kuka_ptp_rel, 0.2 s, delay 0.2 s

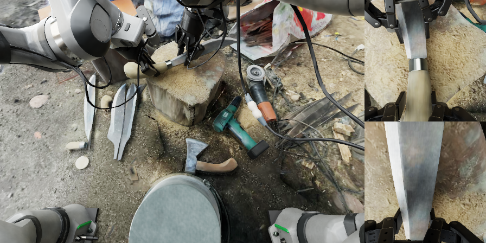R joints 21 26 10 -91 14 116 81, 556 5 222, -15 23 -96, -84 -54 0, 44. L joints -26 -1 1 -134 -31 147 67, 505 106 224, 16 -39 -91, -93 -37 0, 42. Camera 70 -1 711, 43 1 -90, 2 -100 0

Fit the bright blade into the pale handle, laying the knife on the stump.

R: PTP_REL {A1 -1.11, A2 -0.24, A3 -0.19, A4 -0.23, A5 0.09, A6 -0.37, A7 -1.23}
R: GRIP(4.2)
L: PTP_REL {A1 0.17, A2 -0.02, A3 -0.20, A4 0.02, A5 0.02, A6 0.03, A7 -0.02}
L: GRIP(2.7)
